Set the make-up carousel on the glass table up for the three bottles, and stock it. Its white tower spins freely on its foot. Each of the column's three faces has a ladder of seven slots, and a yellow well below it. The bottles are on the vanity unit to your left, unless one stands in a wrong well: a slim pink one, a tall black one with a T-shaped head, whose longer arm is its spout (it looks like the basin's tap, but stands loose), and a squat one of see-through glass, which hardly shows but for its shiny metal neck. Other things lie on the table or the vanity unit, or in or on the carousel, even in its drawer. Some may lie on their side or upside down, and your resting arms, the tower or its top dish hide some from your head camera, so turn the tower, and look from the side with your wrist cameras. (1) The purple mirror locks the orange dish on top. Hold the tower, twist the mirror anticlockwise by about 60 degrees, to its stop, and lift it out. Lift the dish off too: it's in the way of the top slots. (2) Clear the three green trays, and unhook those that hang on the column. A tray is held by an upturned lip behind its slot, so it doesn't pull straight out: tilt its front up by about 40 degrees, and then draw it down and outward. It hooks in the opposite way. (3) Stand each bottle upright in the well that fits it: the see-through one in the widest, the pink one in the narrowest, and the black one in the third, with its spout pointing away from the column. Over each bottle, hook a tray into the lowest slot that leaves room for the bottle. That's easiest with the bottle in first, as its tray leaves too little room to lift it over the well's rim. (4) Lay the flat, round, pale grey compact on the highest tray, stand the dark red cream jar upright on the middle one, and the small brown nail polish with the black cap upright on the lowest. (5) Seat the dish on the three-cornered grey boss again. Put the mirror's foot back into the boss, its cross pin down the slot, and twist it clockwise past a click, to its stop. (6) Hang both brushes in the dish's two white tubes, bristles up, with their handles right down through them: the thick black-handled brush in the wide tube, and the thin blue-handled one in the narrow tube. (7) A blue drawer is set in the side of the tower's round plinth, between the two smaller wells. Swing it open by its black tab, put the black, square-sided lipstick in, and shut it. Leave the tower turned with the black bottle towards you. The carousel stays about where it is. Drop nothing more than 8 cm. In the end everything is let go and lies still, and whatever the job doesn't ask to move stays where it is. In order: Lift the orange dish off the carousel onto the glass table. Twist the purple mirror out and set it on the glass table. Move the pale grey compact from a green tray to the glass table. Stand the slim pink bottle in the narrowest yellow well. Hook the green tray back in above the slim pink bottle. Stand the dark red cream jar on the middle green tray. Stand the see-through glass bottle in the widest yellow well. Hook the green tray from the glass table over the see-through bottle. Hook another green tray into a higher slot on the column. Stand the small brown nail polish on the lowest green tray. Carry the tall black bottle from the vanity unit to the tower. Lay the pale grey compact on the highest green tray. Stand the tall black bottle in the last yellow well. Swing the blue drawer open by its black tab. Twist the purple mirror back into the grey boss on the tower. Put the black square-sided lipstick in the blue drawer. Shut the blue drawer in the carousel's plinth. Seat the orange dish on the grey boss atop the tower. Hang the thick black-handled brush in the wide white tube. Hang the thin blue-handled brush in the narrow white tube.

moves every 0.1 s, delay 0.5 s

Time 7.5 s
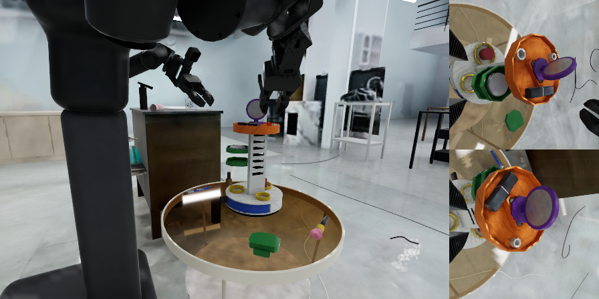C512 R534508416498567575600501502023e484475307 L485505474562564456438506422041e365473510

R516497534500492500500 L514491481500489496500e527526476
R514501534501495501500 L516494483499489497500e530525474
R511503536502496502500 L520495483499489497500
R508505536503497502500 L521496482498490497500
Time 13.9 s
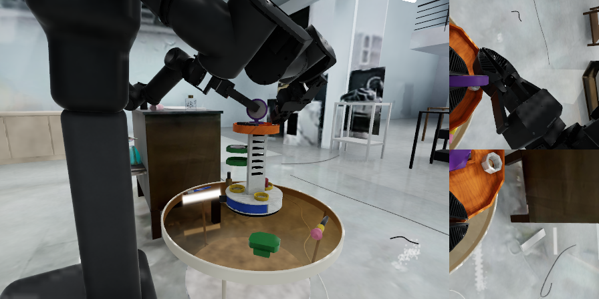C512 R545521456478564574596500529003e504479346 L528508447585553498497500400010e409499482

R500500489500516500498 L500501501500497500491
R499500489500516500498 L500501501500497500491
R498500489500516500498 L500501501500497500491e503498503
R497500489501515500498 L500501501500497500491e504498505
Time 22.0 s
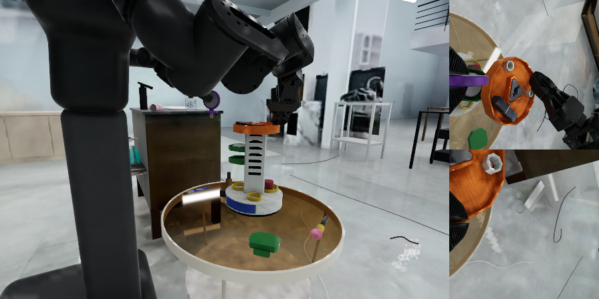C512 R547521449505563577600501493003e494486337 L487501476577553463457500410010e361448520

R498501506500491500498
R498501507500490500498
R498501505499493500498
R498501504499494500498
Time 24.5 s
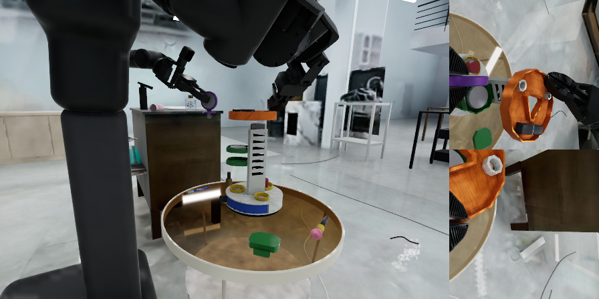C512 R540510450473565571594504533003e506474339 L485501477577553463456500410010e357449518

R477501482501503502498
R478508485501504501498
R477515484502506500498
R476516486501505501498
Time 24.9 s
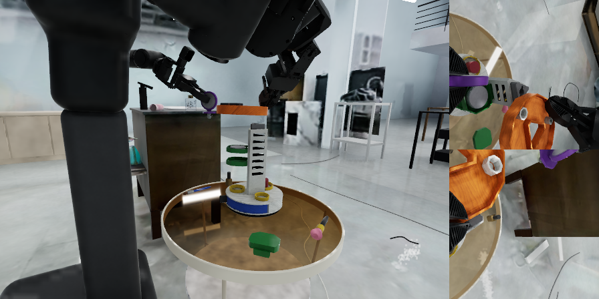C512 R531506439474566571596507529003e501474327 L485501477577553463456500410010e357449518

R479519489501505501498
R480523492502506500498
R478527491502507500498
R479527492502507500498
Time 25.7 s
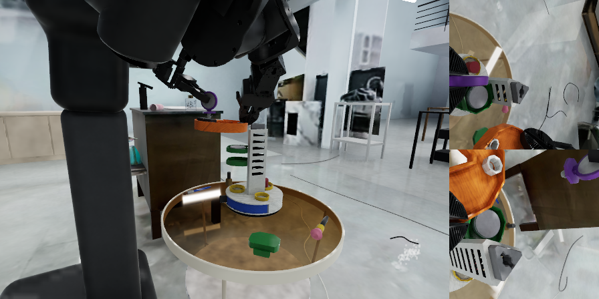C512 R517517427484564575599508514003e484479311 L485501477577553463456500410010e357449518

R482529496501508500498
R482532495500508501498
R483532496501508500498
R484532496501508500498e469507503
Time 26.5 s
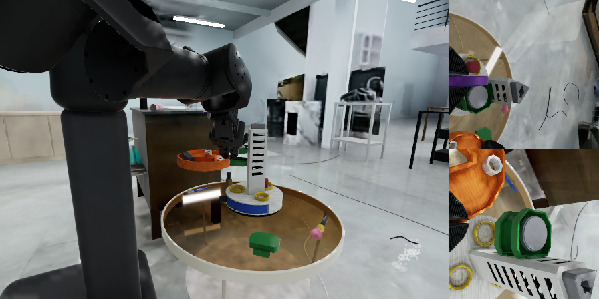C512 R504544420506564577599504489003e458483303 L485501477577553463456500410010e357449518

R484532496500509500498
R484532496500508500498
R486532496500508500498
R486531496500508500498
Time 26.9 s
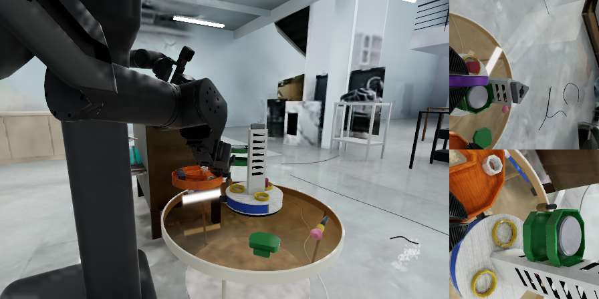C512 R499558418516564575597503477003e447485305 L485501477577553463456500410010e357449518

R487526497501507500498
R491518499501505500498
R496515500500503500498
R499512502
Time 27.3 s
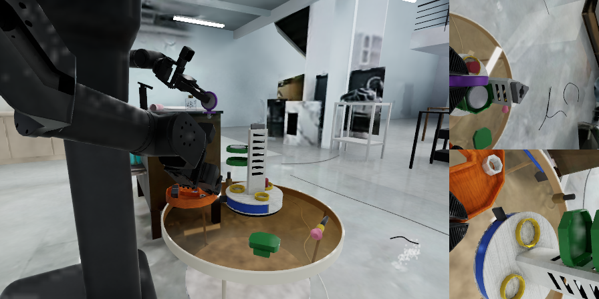C512 R494572415526564572594501466003e439487309 L485501477577553463456500410010e357449518

R501510502501502500498
R501507503
R500506503
R501504503
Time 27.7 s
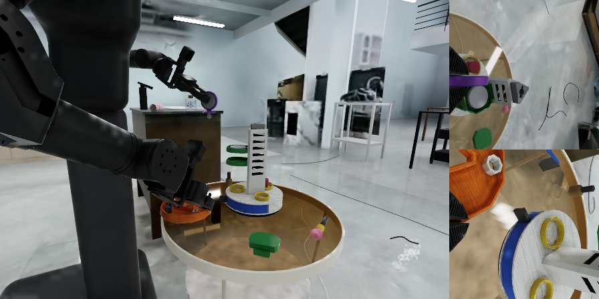C512 R489582413532564570591500458003e434490313 L485501477577553463456500410010e357449518

R502503503
R503503504
R502504504
R502502503
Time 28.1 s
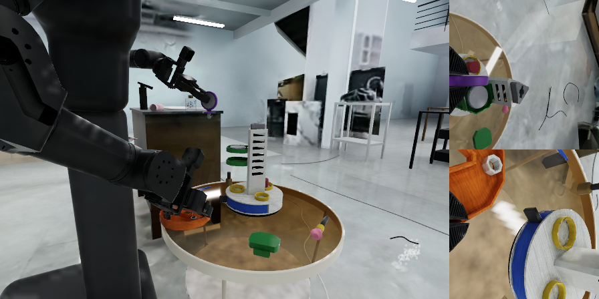C512 R488587413533564569590500457003e433491315 L485501477577553463456500410010e357449518

R501500502
R501500502
hold
hold
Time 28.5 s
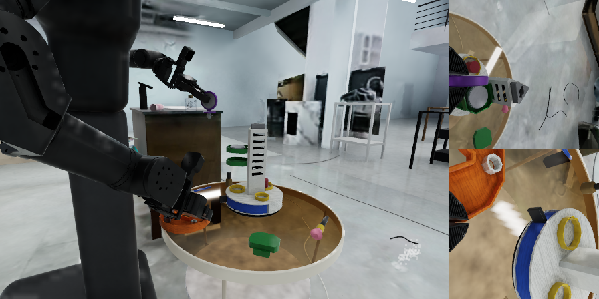C512 R489589413533564569590500457003e434492317 L485501477577553463456500410010e357449518

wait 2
R500500501500501500522
R500500501500501500522
R500499502501501500518
R501498502501500500507
R501498502
R501498502
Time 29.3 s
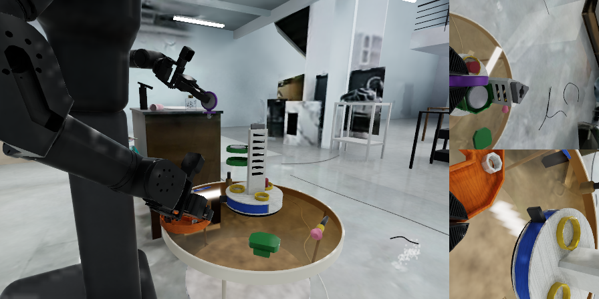C512 R489590413533564569590500457004e434493318 L485501477577553463456500410010e357449518

R501498502
R501498502
R501493501
R501489500
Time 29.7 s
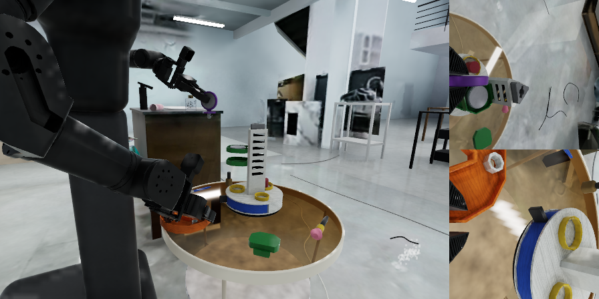C512 R489590413534564569590500456023e434493318 L485501477577553463456500410010e357449518

R498478496
R497468493
R498475496
R493482498500495502540
R486484498499489505540
R483483500499485506538
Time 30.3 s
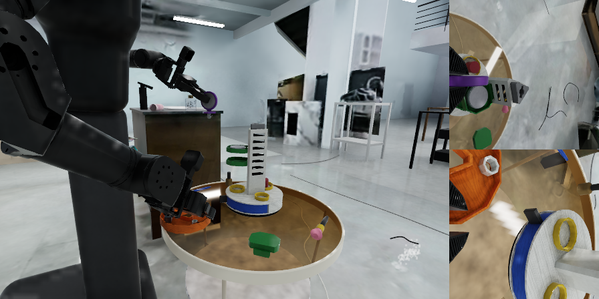C512 R488587413533564570590500457023e434491316 L485501477577553463456500410010e357449518

R481486502499484506520
R484485507499483504509
R486483512498482503500
R492479520497482500500
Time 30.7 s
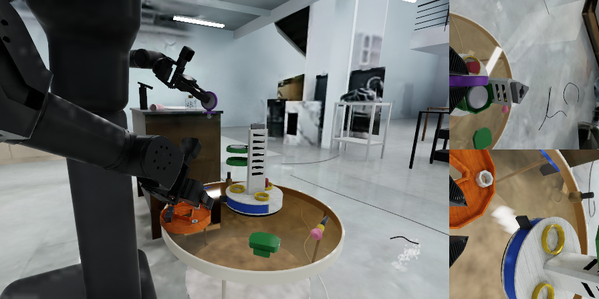C512 R485579412528565571592503462041e434487310 L485501477577553463456500410010e357449518

R495476525497483498500
R499473530497484497500
R502473531497485495500
R504477526498489495500
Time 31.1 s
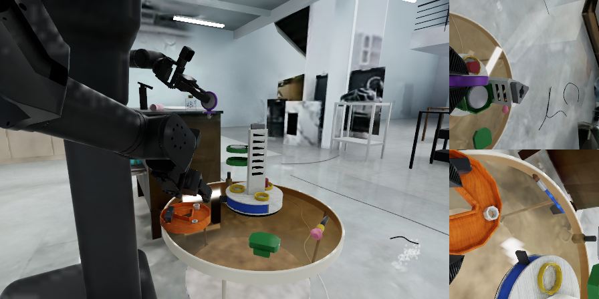C512 R477573413505568573598510484070e442484305 L485501477577553463456500410010e357449518

R502478526498489496500
R501477528497487496500
R503476529499489495500
R502477528498489495500
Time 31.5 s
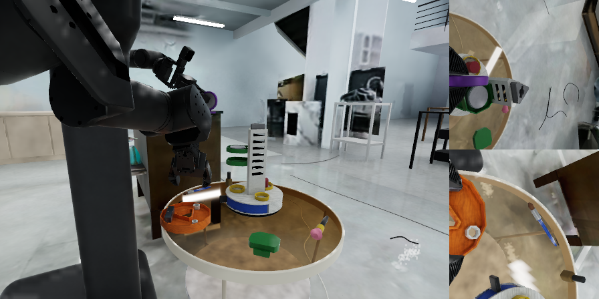C512 R475565421489573568599508508070e453487308 L485501477577553463456500410010e357449518

R500477528497487495500
R503476528498488495500
R502478527497489496500
R502477529497487495500
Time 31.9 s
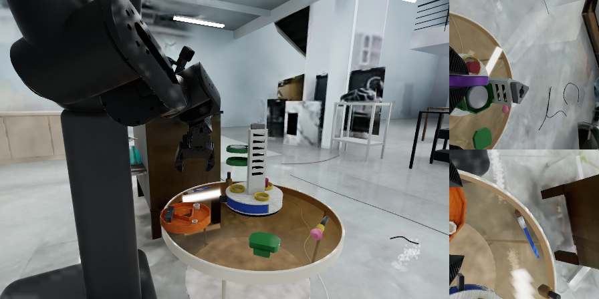C512 R476557431483577562597503524070e464491316 L485501477577553463456500410010e357449518

R503479526498488495500
R507480524497488495500
R508478525495486494500
R509482520497490495500
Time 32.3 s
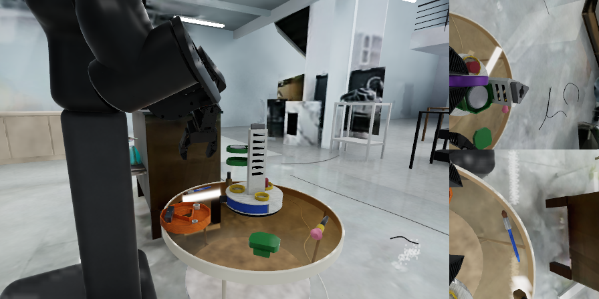C512 R476550440479580555593499538070e475493326 L485501477577553463456500410010e357449518

R515486514496489495500 L499507496499503500491
R520486511494486494500 L498513492498506499491
R532483510495486492500 L497523488496510499491
R534488503494487493500 L497529484495513499491
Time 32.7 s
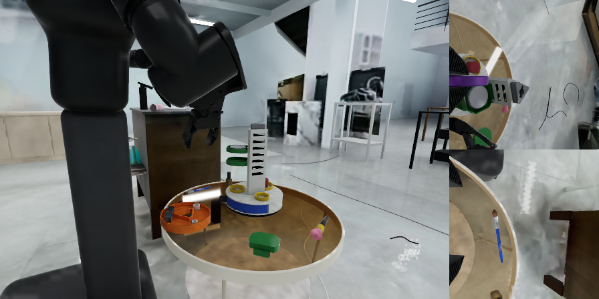C512 R477541450473585545583496556070e489490342 L485501477577553463456500410010e357449518

R527494499494491495500 L497527489497511499491
R529496496495491495500 L497524489497510499491
R532497492494490495500 L498523485496511498491
R537497490494491495500 L499524485496510498491
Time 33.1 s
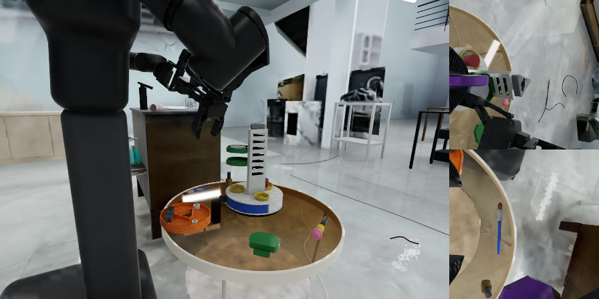C512 R484534456473590535571494570070e501482354 L485504474575551457451499413010e358449518

R536497491494491495500 L499524485498510498491
R536497490494491495500 L497526483499511499491
R536497490494491495500 L496525483499511499491
R522498494496495497500 L495526482500511499491
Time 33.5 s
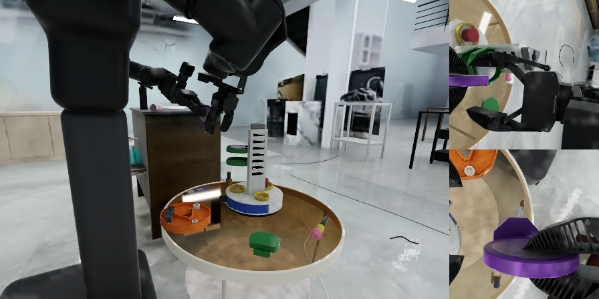C512 R495532455475594523558496581070e509473358 L483515468566547442436495423010e363454519

R508500498 L494527480501511499491
L494526480501510499491
L493525480502510499491
L493526478503511500491
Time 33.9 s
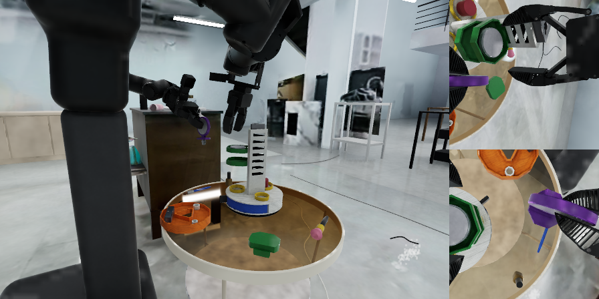C512 R509531451479597512546499589070e514466359 L481526461556544430424494435010e366468513

L493525477503510500491
L494523476503510499491
Re503495500 L493524474502511500491
Re503494500 L494522475502510500491
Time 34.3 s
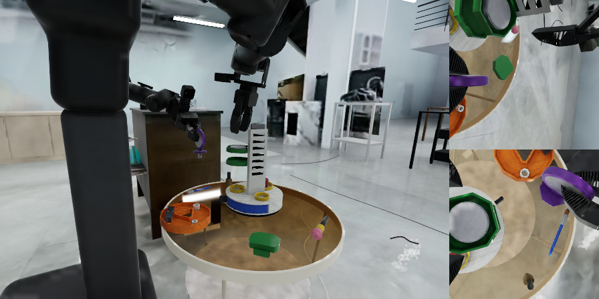C512 R513530450481598509544501590070e515463360 L478537453546544423415496447010e371477509

R502499500 L495521474502510500491
L496521472502511499491
L497520471502511499491
L496519472502510500491
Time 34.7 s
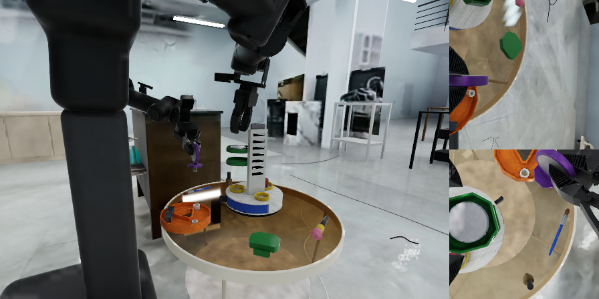C512 R512531450480598509544501590070e515463360 L474547443533548419408498461010e376483505

L497517475501509500491e516513484
L497514478501508500491e513512485
L498512483501506500491
L499507489501504500491
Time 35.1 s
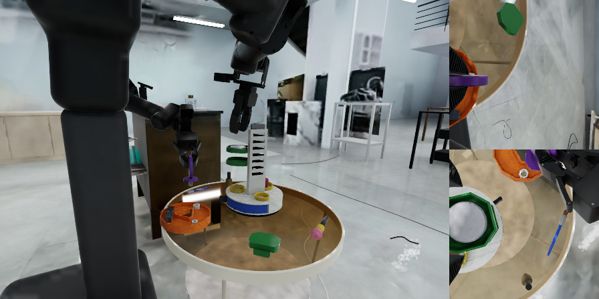C512 R512530451480598509543501590070e516462360 L472556432521550416403499475010e383489500

L500508494
L500509496500502500491
L499509496
L500508496501502499491
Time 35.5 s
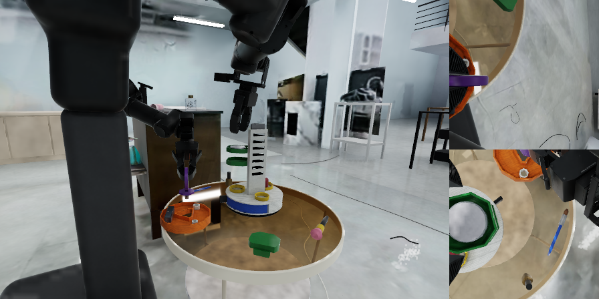C512 R512530451481598509544501590070e516462360 L470563422511552415401499487010e389494494

L500507496
L501504497
L501505499
L501507500
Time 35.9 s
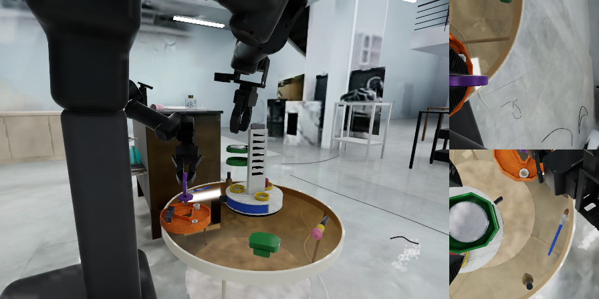C512 R512530450481598509544501590070e516462360 L470566419508552415400499490010e392496492

L501505501
L501502501
hold
hold
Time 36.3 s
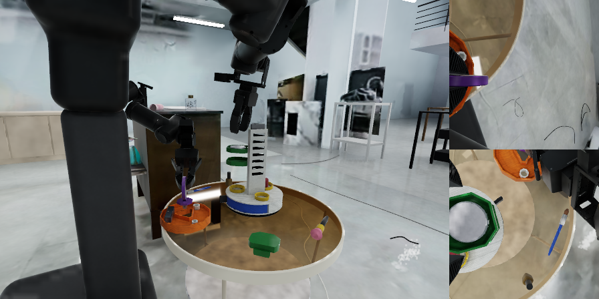C512 R512530450481598509544501590070e516462360 L469568417507553415400499492010e393497491

hold
hold
hold
L501501500
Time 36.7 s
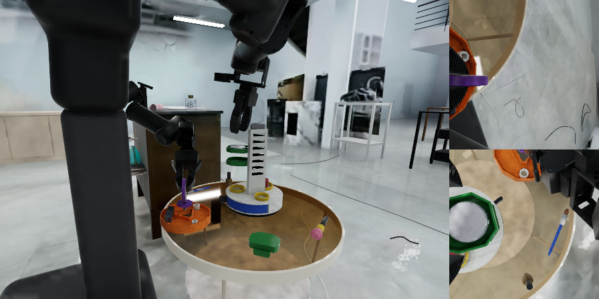C512 R512530450481598509544501590070e516462360 L469570418507553415400499492010e394497490

L502501499
L501502499500499499491
L501503500
L499505500
L499505500
L499505499
L500506500
L500507500
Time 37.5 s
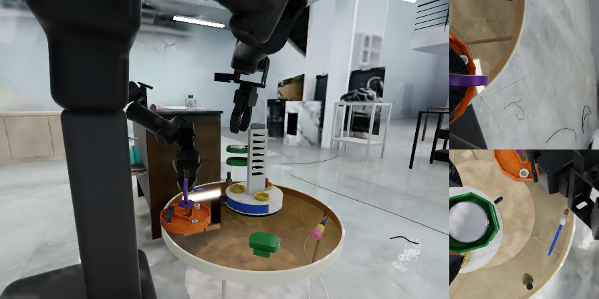C512 R512530450481598509544501590070e516462360 L471570417508553415400501491010e394497490

L500507501
L500506500
L500506500
L500507500
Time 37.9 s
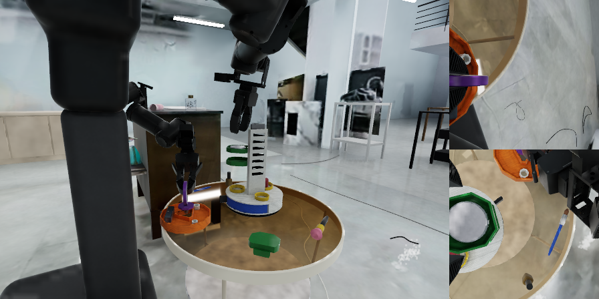C512 R512530450481598509544501590070e516462360 L470572417508553415400501491010e395497489

L500506501
L500505501
L500504500
L500503500
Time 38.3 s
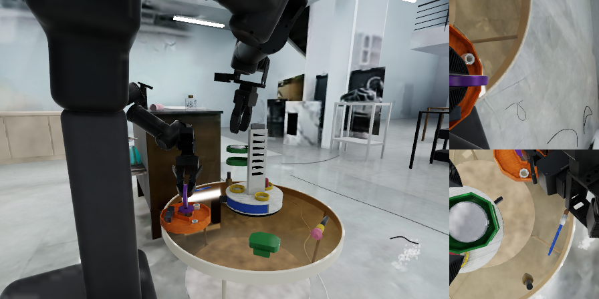C512 R512530450481598509544501590070e516462360 L470575417508553415400501491010e396498488

hold
hold
hold
hold
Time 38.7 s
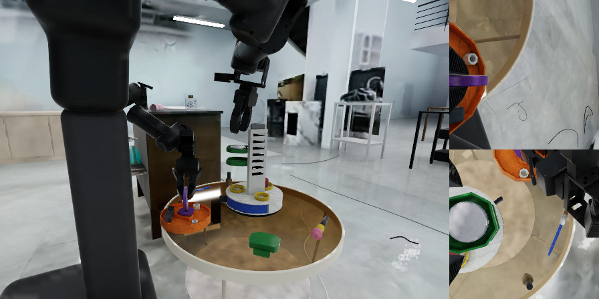C512 R512530450481598509544501590070e516462360 L470577417508553415400501491010e397498487

L500500500
hold
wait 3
R499505501 L499500500500500500521
R499510501 L500500500500500500521
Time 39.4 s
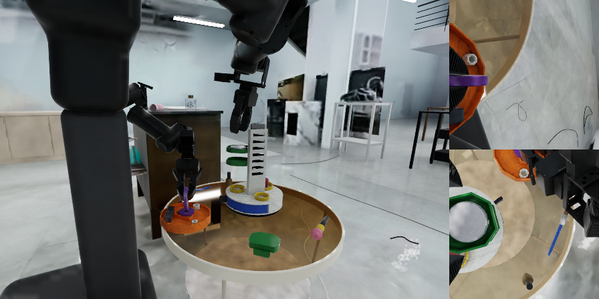C512 R512530450481598509544501590070e516462360 L471577417508552415400501491010e398499487

R497521502 L499498505500500500519
R494530504 L499495509500500500508
R493528502 L498489520
R495521501 L497483528
R497512501 L497487524
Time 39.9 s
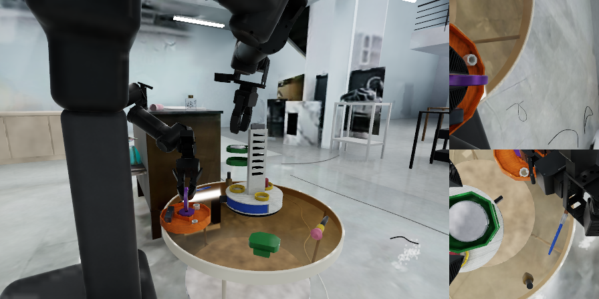C512 R513531451481598509544500590070e516462360 L471577417508553415400501491011e398499487

R497508501 L499489523500493503540
R498506501 L499488526499487505540
R498504501501499500472 L499488531499483506533
R498502500501499500472 L500489529499482507515
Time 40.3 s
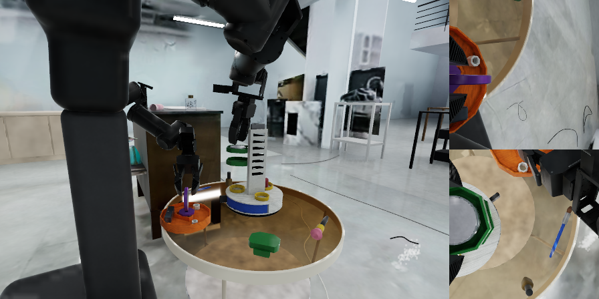C512 R511541452481598509544500590070e514466362 L470573422508552415400501491030e396497490

R498502499500499500478 L499489527499481507500
R498503498499500501487 L499489528499481507500
R498503499499500501487 L498489527499482507500
R498503498499500500487 L499489528499482507500
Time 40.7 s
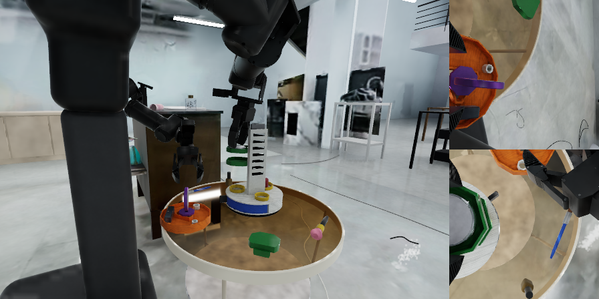C512 R511543452481598509544500590068e513467362 L470568433517553417402497478062e388493496

R498503498 L499489528499482507500
R498503499 L499489528500482507500
R498503499 L499489528500482507500
R498503498 L499489527499482507500
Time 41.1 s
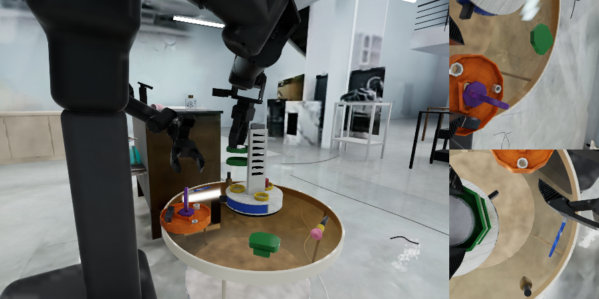C512 R511543452481598510543499590057e513467362 L471564444534554423413487453072e377487500

R498503498 L497489529499481507500
R498503499 L495488530500481507500
R498503499 L491488531500482507500
R498503498 L489487531500483507500
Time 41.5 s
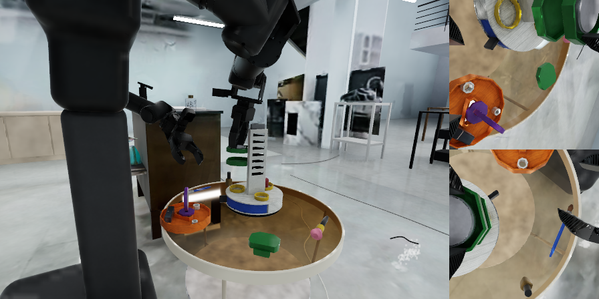C512 R511543452481598510543499590057e513467362 L472560456548557433430478431072e368481504

R498503498 L486487532500483508500
R498503499 L485487531500483507500e481478501
R498503499 L488492520501489505500e486487498
R498503498 L486492520501490505500
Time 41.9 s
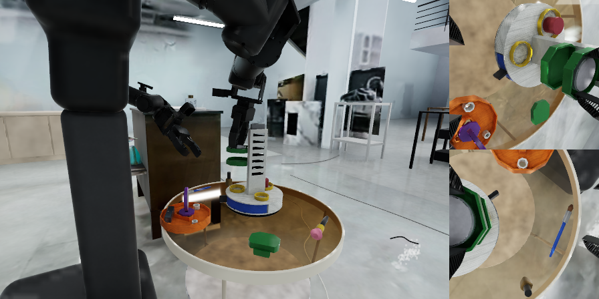C512 R511543452481598510543499590057e513467362 L471555468559562448455472415072e361473506

R498503498 L484489526500487505500
R498503499 L485490524501489505500
R498503499 L483491523501490505500
R498503498 L482488526500488505500
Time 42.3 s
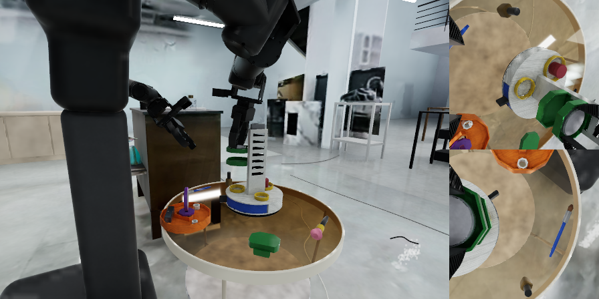C512 R511543452481598510543499590057e513467362 L467550481563568463479469407072e354465508

R498503498 L482490525500488505500
R498503499 L482489525501488505500
R498503499 L482488528501487506500
R498503498 L483488526501488505500
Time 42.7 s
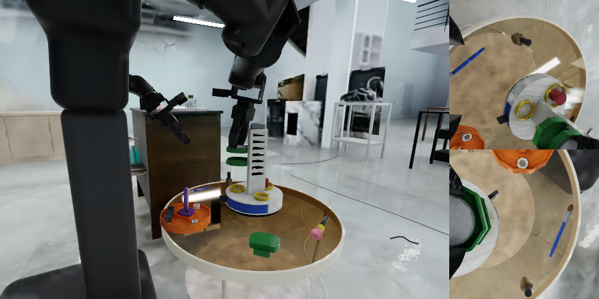C512 R511543452481598510543499590057e513467362 L462547489564572472495468405072e349459507

R498503498 L484487527502488504500
R498503499 L482487528501487504500
R498503499 L484487526501488504500
R498503498 L484486527502488504500
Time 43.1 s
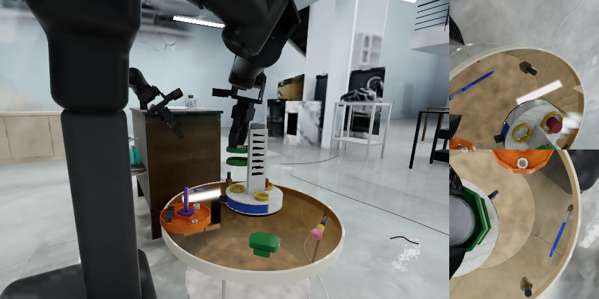C512 R511543452481598510543499590057e513467362 L454542500561578485515469406072e342455502

R498503498 L483484528503487503500
R498503499 L483485528503487503500e492503485
R498503499 L483485527502488503500
R498503498 L485482529503487502500
